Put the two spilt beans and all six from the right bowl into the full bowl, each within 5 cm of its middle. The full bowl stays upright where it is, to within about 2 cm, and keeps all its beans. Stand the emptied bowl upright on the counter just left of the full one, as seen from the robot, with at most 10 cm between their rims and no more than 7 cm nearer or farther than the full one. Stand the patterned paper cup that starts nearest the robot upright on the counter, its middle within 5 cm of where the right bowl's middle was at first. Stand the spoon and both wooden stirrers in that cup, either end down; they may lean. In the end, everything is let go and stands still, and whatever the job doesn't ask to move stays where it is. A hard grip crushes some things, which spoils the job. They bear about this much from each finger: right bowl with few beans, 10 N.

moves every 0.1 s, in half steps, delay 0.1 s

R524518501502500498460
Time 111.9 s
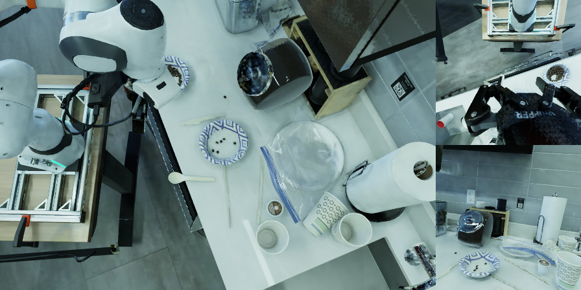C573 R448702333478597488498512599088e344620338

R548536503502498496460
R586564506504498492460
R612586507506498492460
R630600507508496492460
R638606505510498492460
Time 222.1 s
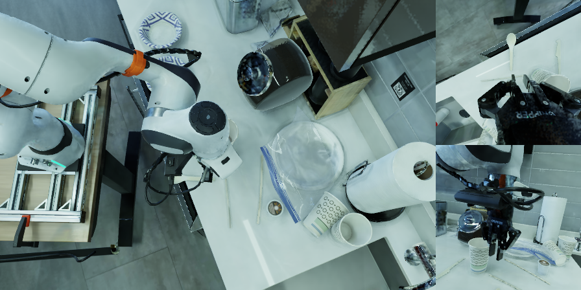C573 R490741309497600499507501600028e388620332

R500598488502494496500
R504558498502494494500
R506524500502496494500
R506502500504496494500
R504492502504496494500
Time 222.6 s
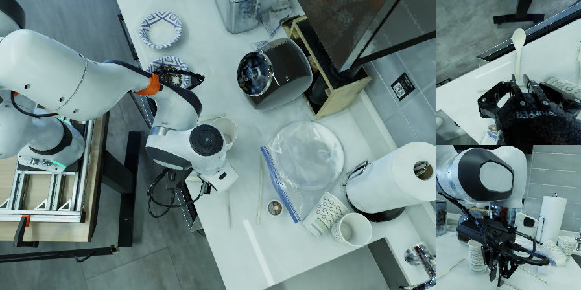C573 R489757306496600499506501600028e397623330

R504492500502496494500
R504492500502496494500
R502492500502496494500
R498494500
R494496500
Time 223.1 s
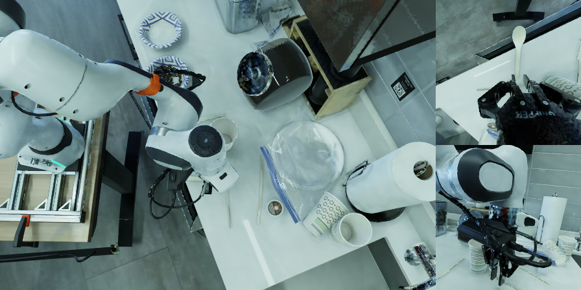C573 R490756306499600500505500600028e397623330

R494496500
R494498502
hold
hold
hold
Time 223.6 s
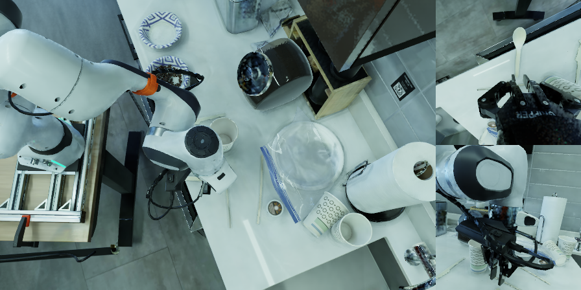C573 R489755306500600500504500600028e395622330

hold
hold
R500518500
R498532502
R496544502500498502500
R496548502
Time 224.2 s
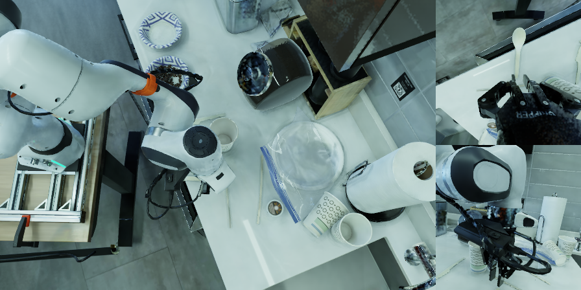C573 R489757306500600500504500600028e395623330

R500544500
R502538498
R504528498
R506526498
R506526498
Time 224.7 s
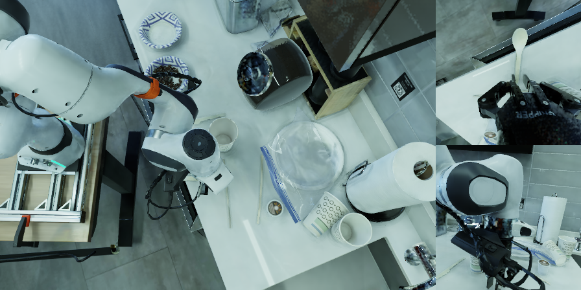C573 R488762307499600500504500600028e398624329

R506526498
R506526496
R506524496
R506520496
R506516498
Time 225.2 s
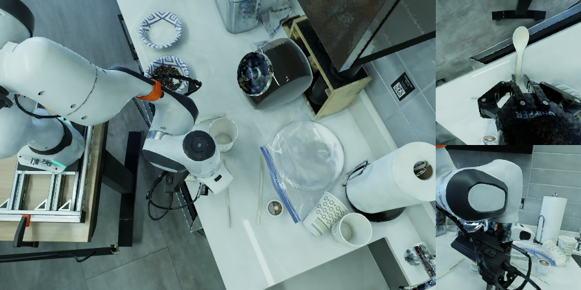C573 R487765306499600500504500600028e400624329

R508514498
R508512498
R508512498
R506510498
R506510498
R508506498
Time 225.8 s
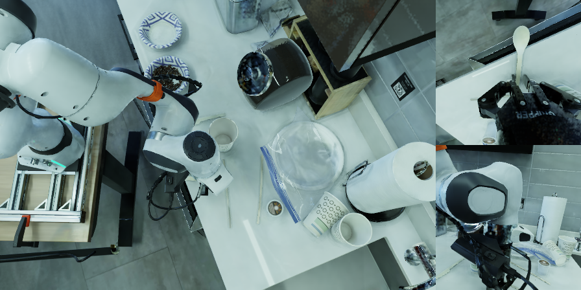C573 R487766307499600500504500600028e401625329

R508504498
R508500498
R506498498
hold
hold
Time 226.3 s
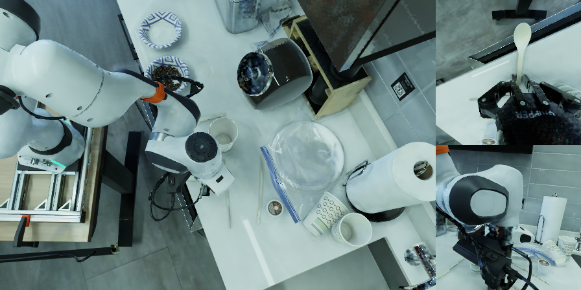C573 R489767306499600500503500600028e402626329

hold
hold
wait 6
R496500502500498500472
R496500500500498500472
R496500500500498500475
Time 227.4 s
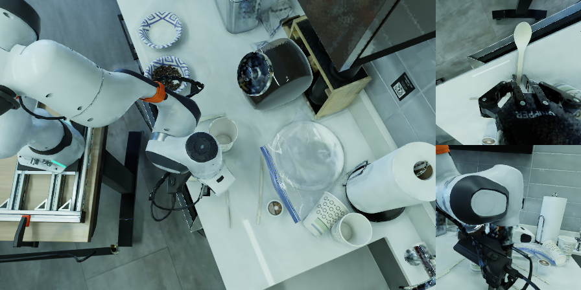C573 R489767306499600500503500600020e402626329

R496500500500500500484
R496500502500500500490
R496500502500500500490
R498468502500500500490
R498436502
R512394502494508488490
